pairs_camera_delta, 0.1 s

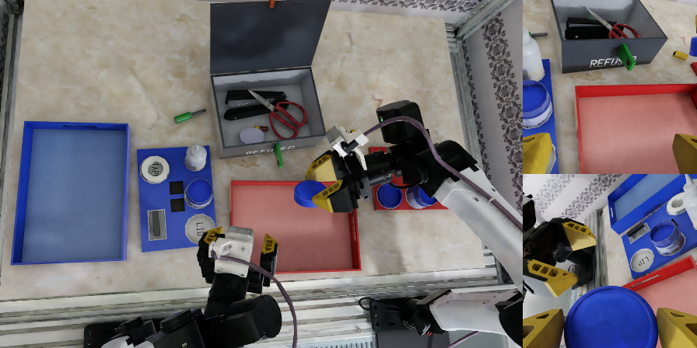R 96 25 689, -94 31 11, -10 -60 80, 59. L -33 113 682, 18 -68 71, 98 14 -12, 77. Camera 860, 19 -21 -96

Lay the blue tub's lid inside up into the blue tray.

R: position x=+0 y=-3 z=+4 rotation rx=-11.0 ry=+1.4 rz=+1.5 grip=-40 | L: position x=+36 y=-11 z=-7 rotation rx=+10.8 ry=+5.5 rz=-0.9 grip=+1
